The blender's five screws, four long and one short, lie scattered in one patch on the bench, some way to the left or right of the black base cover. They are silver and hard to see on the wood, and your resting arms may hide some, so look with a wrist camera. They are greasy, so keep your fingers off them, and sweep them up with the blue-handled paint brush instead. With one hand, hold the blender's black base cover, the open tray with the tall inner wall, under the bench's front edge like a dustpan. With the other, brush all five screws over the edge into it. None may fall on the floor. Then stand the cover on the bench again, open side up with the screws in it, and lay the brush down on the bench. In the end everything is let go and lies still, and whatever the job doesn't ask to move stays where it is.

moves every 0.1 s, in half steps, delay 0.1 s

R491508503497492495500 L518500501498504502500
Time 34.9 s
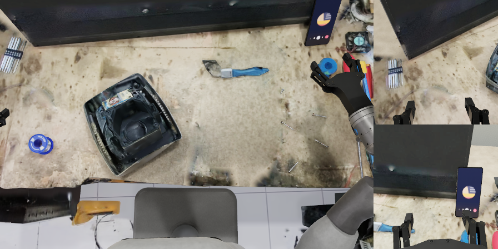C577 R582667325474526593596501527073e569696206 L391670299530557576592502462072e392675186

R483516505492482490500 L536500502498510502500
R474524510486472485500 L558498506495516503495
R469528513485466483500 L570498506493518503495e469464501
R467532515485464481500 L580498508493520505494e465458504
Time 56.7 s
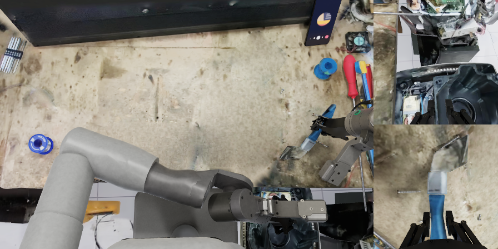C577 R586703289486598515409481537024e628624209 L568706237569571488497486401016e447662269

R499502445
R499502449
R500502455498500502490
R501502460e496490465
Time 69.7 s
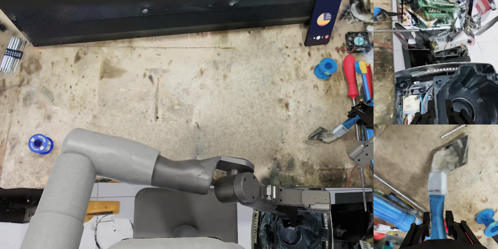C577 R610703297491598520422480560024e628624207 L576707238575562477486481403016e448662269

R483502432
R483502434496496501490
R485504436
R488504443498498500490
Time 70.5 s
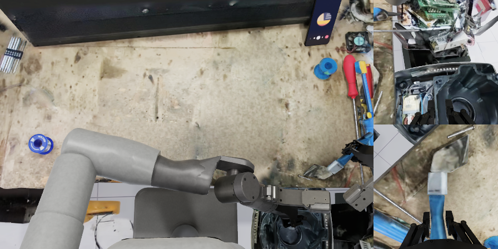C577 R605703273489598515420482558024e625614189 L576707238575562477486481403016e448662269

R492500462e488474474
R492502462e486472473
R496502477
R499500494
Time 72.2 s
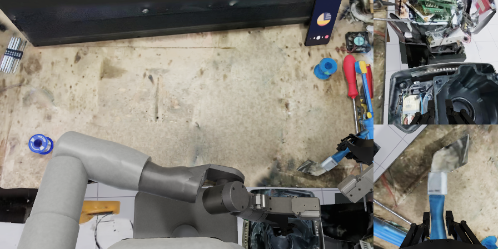C577 R599699277485598509427483566024e627617196 L568705233573565477491477403016e443664268

R461516570483528515490 L496418497497498504490e514496502
R461516570483528515490 L498412498495498503490
R459516572485528518490 L500406498498498502490
R461516570485528518490 L498408502497498504490
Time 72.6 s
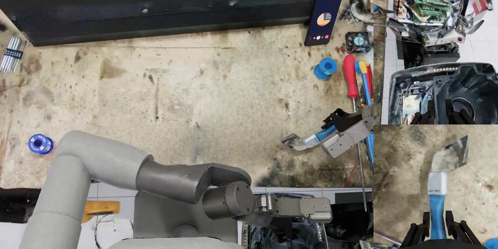C577 R591703291475597500444485582024e627628215 L566690232571567477494473404016e445662269

R463516571483530515490 L487430528499498504490e494422535
R465514571481530515490 L475450561504498503490e465412537
R468512569483528513490 L463480595510496504490
R470514568483528513490 L458494600510496504490
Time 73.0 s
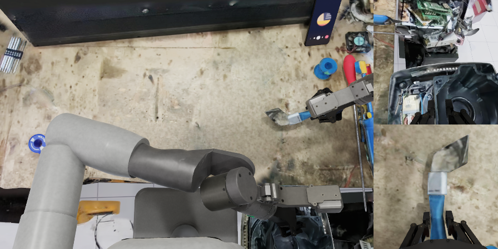C577 R582706305462592495465491593024e623632231 L562677239569569477495473404016e443650274

R475516548488520510490 L458502604508496503490e440460506
R486516534491514505490 L456502602506498503490e442450506
R493520519495508503490 L453504606507496505490
R496524511 L452506603507496505490
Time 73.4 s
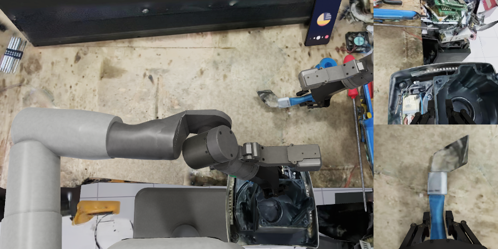C577 R578709314456589493478497598024e618633241 L554677258568571481497478403016e432643275

R498528502e494490513 L449504597507496505490
R498528500e494488511 L443504596507496505490e450442495
R504514501 L434508588509496506490e443438490
L424510588513494506490
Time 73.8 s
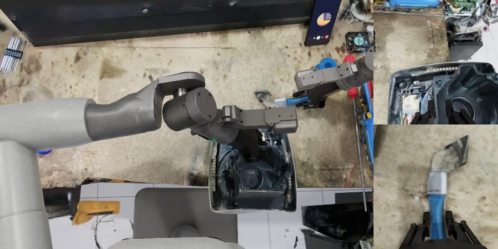C577 R578715314455589493479497598024e616632244 L542678279566574487498484401016e421635273

R500500500500500500520 L414514574511494506490
R500500500500500500520 L412512564511494504490
R500500500500500500517e499482506 L413514554511496504490
Re499480506 L417516546511496504490
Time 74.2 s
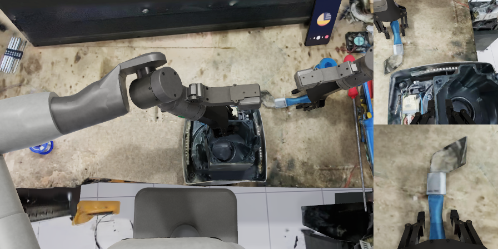C577 R577714315455589493479497598040e616632244 L527680291564576495501492400016e410629270

R511458494 L442524531508496503490
R518414491 L466530519
R529396495 L487528504
R538404492 L491526503
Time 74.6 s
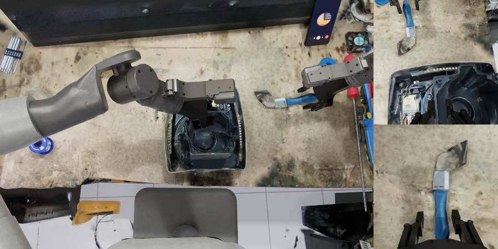C577 R580702313454589492479498598042e618625242 L518685296563577499502497400016e403628265

R530444493 L495514503
R516478503 L495506505
L495502503
L495502503
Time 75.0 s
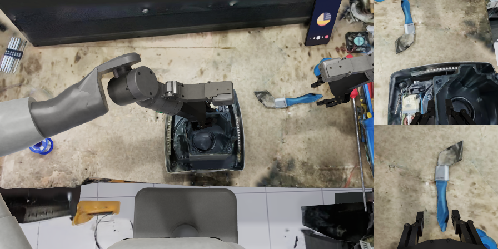C577 R584695312455589493479497598042e619618240 L518687296563577499502497400016e403629265

L495502503
L497502504
L497502504
L498502502
L497506504
L495510503
L495508503500498500519
L496506501500498502519
L496506499500500502516
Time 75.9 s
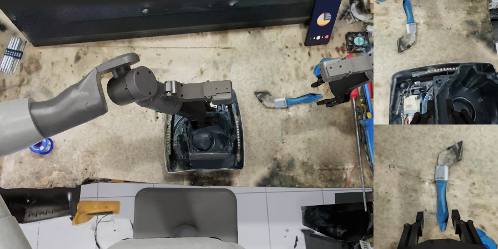C577 R584695312455589493479497598042e619617240 L517687297564577500503497400023e403630265

L496506499
L496490499
L496476501
L494454501
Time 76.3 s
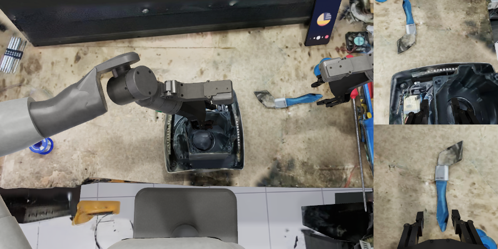C577 R584695312455589493479497598042e619617240 L518685297564577499503497400033e402629265

L491440503
L458446509
L424462515
L405472522
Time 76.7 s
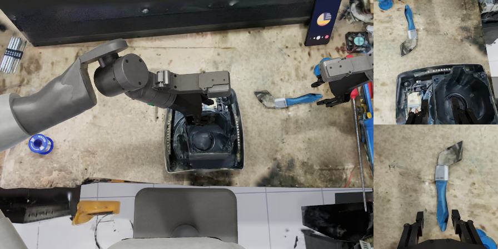C577 R584695312455589493479497598042e619617240 L513674297564577499502497400033e399624263

L406476518
L426482516
L447488511e474504473
L472498507e488508488
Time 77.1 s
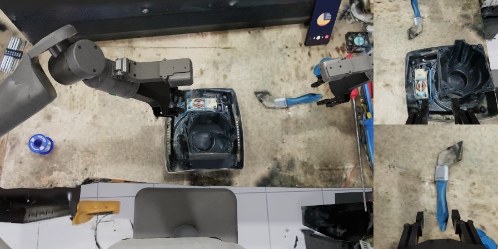C577 R584695312455589493479497598042e619617240 L497669300564577499502497400033e390620254

L489502504
L496506501
L496506501
L496506501
L496506499
L496506499
L496504499
L496504499
L496504499
L498504500
L498504500
L498504500
L498504500
L498504500
hold
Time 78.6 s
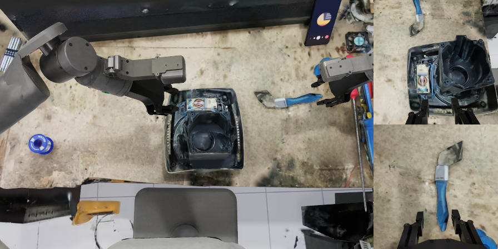C577 R584695312455589493479497598042e619617240 L495669300563577500503497400033e389621253

hold
hold
hold
hold
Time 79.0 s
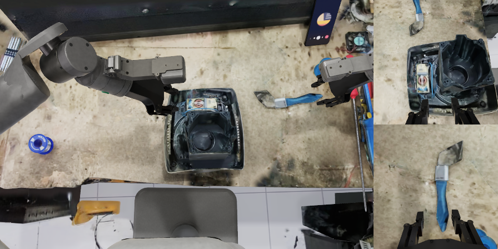C577 R584695312455589493479497598042e619617240 L495669300563577499503497400033e389621253

hold
hold
hold
hold
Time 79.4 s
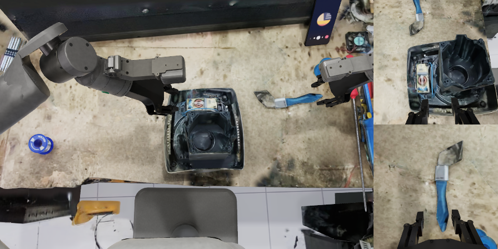C577 R584695312455589493479497598042e619617240 L495669300563577499503497400033e389621253

hold
hold
hold
hold
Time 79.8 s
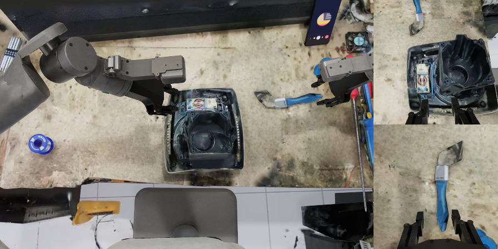C577 R584695312455589493479497598042e619617240 L495669300563577499503497400033e389621253

done
